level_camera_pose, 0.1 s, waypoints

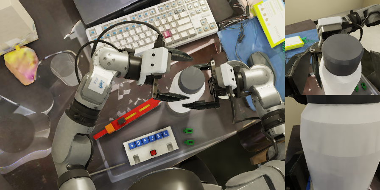R 99 810 182, -99 2 -14, -14 2 99, 72. L 93 731 188, 96 26 -11, -11 -2 -99, 79. Camera 984, 0 98 20, 100 0 0
R525703295401502486486502599072 L523683297596526489489498401079

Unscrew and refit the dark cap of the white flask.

R525703295401502485485501599060 L524683297596526489489499401079
